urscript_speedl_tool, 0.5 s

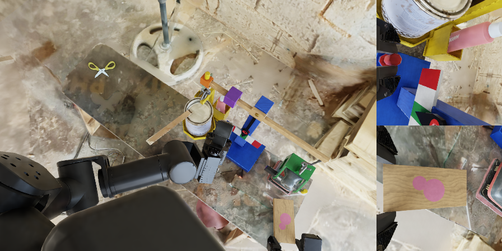R 345 977 -59, 5 86 50, 99 0 -10, 72. L 118 895 291, 24 77 59, 93 0 -38, 19. Camera 995, 0 93 36, 100 0 0

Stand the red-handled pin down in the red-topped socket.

speedl(in_tool([0.000, 0.000, 0.000, 0.00, 0.00, 0.00]), a=5) # right
rq_move(159) # right
speedl(in_tool([-0.011, 0.001, 0.014, 0.00, 0.00, 0.00]), a=5) # left
rq_move(255) # left
